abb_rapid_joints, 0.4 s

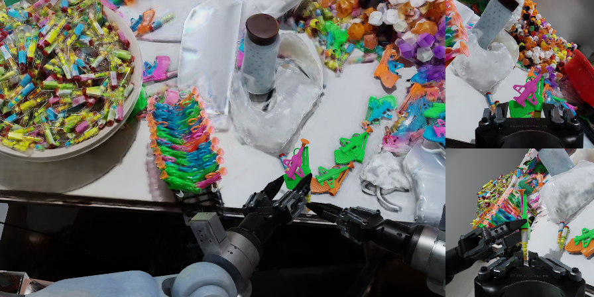R joints 11 28 -71 90 109 -7 -33, 537 -96 72, 40 88 -25, 57 -45 -69, 8. L joints -1 -54 60 -108 -106 -26 -39, 580 -63 87, 83 -46 -32, -16 -74 65, 57. Camera 112 24 1093, 46 4 -89, 9 -100 0
T_ROB_R: MoveAbsJ [10.6,28.0,-71.5,89.8,109.0,-7.4,-33.4], vmax, fine, tool0;
T_ROB_R: g_MoveTo 8.3;
T_ROB_L: MoveAbsJ [-1.2,-54.3,59.7,-108.3,-106.4,-25.8,-38.8], vmax, fine, tool0;
T_ROB_L: g_MoveTo 56.9;

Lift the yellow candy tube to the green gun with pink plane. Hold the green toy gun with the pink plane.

T_ROB_R: MoveAbsJ [8.4,30.2,-71.6,86.6,101.8,3.3,-38.9], vmax, fine, tool0;
T_ROB_R: g_MoveTo 0.0;
T_ROB_L: MoveAbsJ [1.6,-55.4,64.3,-107.7,-91.4,-36.1,-41.0], vmax, fine, tool0;
T_ROB_L: g_MoveTo 15.7;
